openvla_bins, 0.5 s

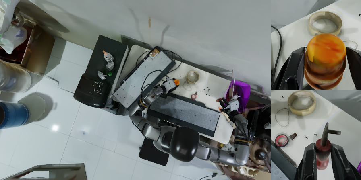R 521 60 1093, -31 -67 68, 93 -37 5, 15. L 258 -46 1150, 81 -39 44, 48 87 -13, 43. Camera 1243, -1 -11 -99

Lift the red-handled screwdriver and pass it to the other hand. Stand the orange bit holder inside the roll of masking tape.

128 128 128 128 128 128 0 139 128 132 128 129 134 0
